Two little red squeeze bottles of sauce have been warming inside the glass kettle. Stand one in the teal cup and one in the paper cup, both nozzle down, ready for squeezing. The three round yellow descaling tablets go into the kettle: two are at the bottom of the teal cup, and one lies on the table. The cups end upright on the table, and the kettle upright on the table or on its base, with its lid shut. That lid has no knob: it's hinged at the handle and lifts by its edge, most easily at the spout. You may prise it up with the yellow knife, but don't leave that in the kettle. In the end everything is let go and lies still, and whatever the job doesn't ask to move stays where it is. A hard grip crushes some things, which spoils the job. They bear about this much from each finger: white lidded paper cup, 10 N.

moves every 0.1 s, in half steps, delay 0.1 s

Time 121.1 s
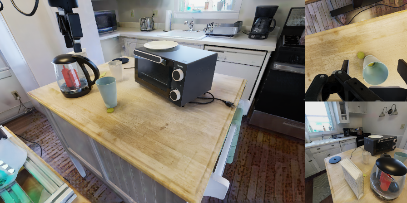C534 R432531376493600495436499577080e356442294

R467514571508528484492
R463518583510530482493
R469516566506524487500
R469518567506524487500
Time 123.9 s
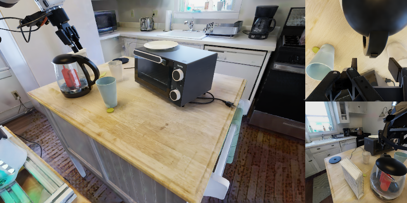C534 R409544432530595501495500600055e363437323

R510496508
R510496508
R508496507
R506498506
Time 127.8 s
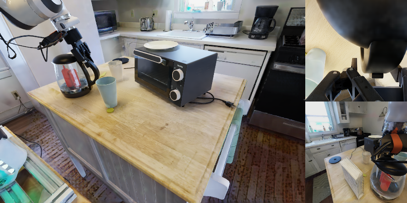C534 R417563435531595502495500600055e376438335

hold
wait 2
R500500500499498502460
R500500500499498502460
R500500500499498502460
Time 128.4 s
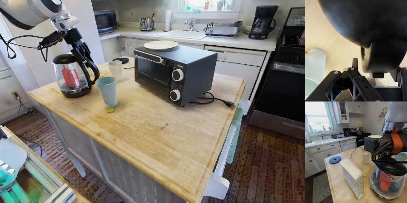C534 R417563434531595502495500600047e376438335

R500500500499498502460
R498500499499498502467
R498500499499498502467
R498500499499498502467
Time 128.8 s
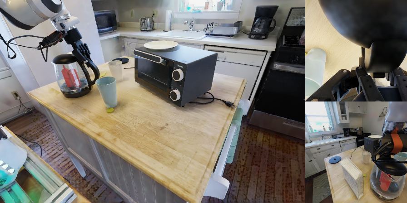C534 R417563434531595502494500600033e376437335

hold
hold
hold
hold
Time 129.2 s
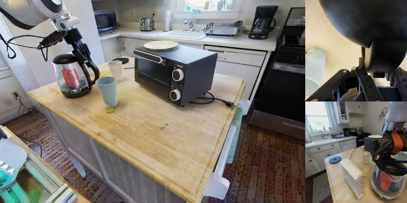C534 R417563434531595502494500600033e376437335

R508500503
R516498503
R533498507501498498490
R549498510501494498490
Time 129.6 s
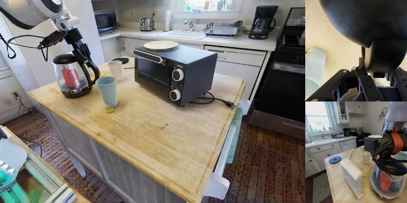C534 R417563434530595502493500600033e377437335

R565498514501490498490
R576498520501488498490
R585498525501488498490
R588498528501488498490
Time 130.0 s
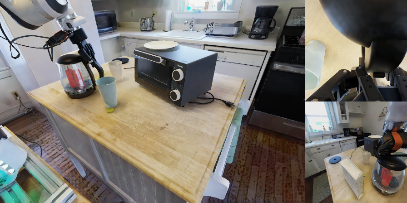C534 R424563433530595503490500599033e378438336

R586498532501488498490
R579498533503488497490
R567498531503490497490
R559498531503492497490
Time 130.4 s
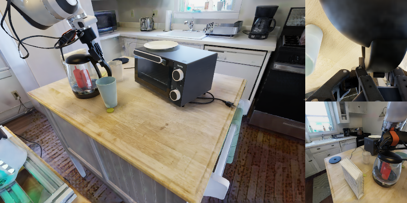C534 R434563434530595504484501599033e383438337

R551498530503492499490
R547498529503492499490
R543498528503494497490
R538498526
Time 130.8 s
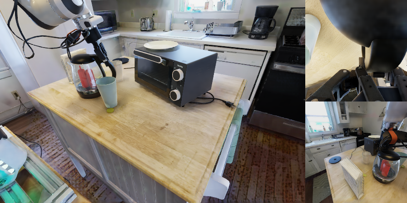C534 R439563435529596505481500598033e386439338

R536498525
R538498526501496496490
R540498524501494496490
R538498524
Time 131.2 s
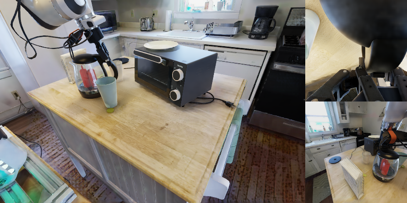C534 R442563436529595506480500598033e387439338

R533498522
R527498520
R525498521
R523498520
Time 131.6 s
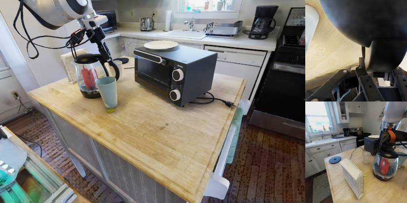C534 R443563436529595506478501598033e388439339

R519498517
R513498513
R505498510
R498498506
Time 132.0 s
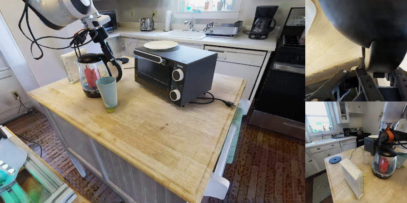C534 R447563438530595507477501597033e390440340

R492498504
R491498501
R493500502
R494500500
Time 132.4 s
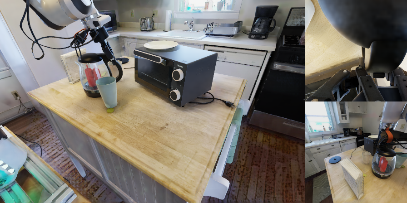C534 R447562439531595507477500597033e391440340

R494500498
R497500497
R497500497
R497500497
R497500497
R497500497
R497500497
R497500497
R497500497
R497500497499502502522
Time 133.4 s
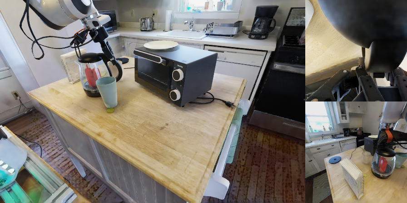C534 R447562439531595507478500597033e391440340

R497500497499502502522
R497500497499502502522
R499502496499500502516
R503504492498498499506
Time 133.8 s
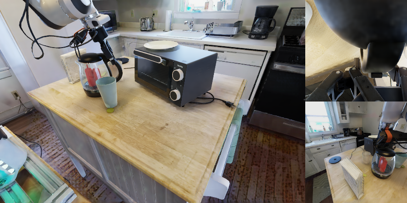C534 R446562440530595508479499598051e391440340

R503504492
R503504492
R503504492
R503504492
R503504492
R504502495
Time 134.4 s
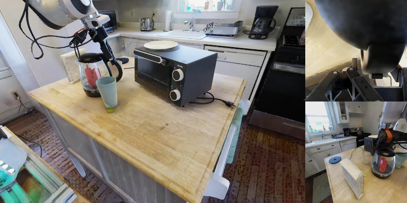C534 R446562439530595507479499598055e390440340

R503500497
R497468497
R489438496
R479408499
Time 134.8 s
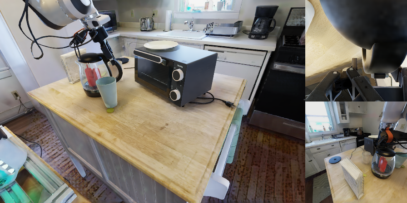C534 R446561438530595507478500598055e389440339

R471390505
R462382531501500496506
R458382555502500494506
R439396566503500492512
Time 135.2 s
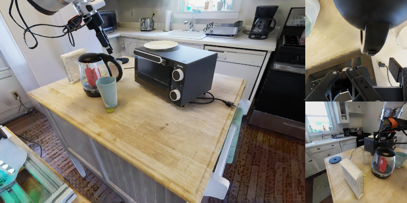C534 R444546440533594507478500597058e381438335

R422410566503502491507
R410446535505504491512
R406472504504504489506
R412490480504504489505
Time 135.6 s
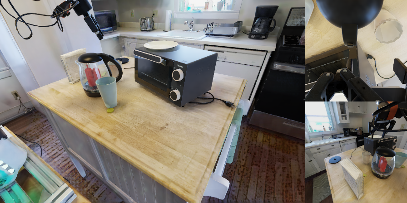C534 R433534447538592509476500597072e375437332

R414502460505504487505
R416506448505504487505
R418508444505504487500
R418508444506504487500
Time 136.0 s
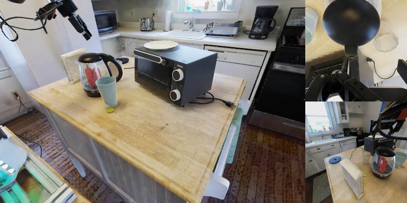C534 R420534442543590509476502597079e366437327

R417510446508504488500
R419510451510504491500
R438506464509502492500
R446504471508502494509
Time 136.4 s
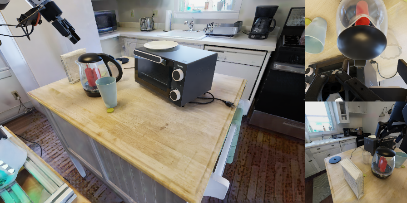C534 R409536434549587509476503597079e357438319

R453504478510502497509
R455506485509502499507
R458506488509502499500
R460504493507502498500
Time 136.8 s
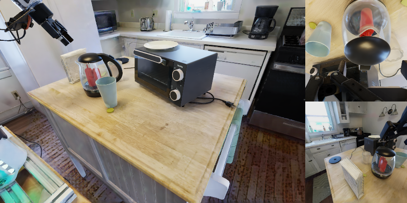C534 R404536429552585510477503597088e352439313

R463504496506502500500
R465504497506502500500
R467504497506502500500
R468504495506502500500
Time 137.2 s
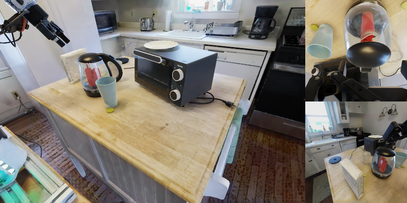C534 R400537427553584510477503597088e349440310

R468504495506502502500
R473502499506502502500
R478500503506502502500
R481500506506502502500
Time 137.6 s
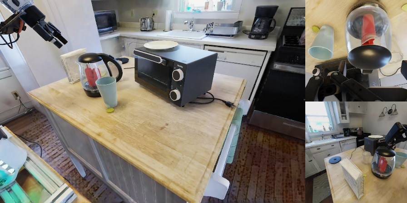C534 R399537426554583511477502597088e348441308

R480500508505502504500
R480502508505502504500
R484500509
R489500507
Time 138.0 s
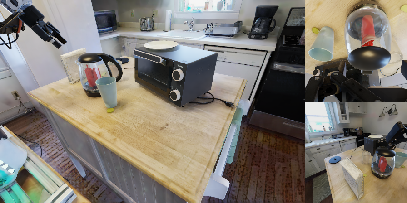C534 R397537426554584511477501597088e348441308

R496498507
R497498508
R500498506
R501500504
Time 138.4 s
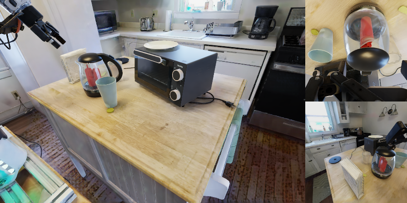C534 R396537426553584512478500597088e347442307

hold
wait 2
R507530504
R512560508
R513562506
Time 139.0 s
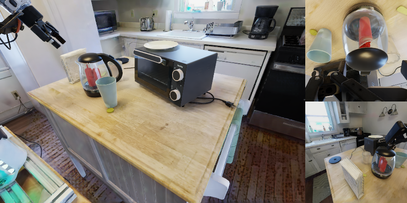C534 R396538427553584513477499597088e347441308

R519580506
R523588508
R520572509
R522576510
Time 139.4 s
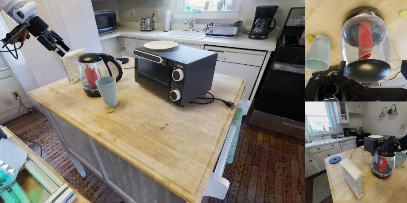C534 R398548428553584513478499598088e349440314

R523578512
R533568514
R540556514
R538536513
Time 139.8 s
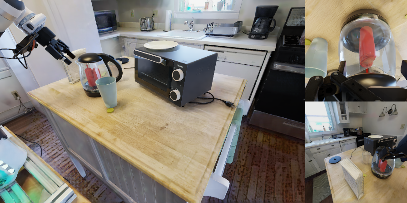C534 R402557429554583512478500598088e353439322

R533520514
R525510515
R518504515
R511500512
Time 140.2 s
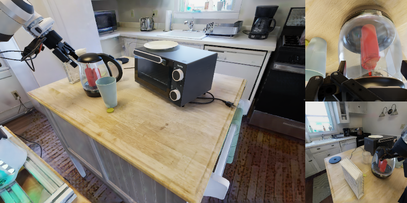C534 R406560429553584512479500598088e357438326

R507500511
R503496510
R504496508
R502492505498496499492
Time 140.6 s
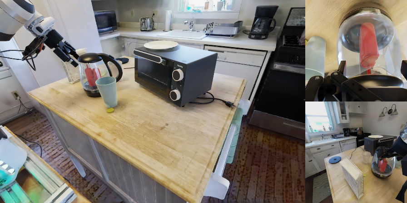C534 R407559430553584512479499598088e357438327

R503490503498496499492
R504488501498496499488
R504486501496496499495
R504484499496496499491
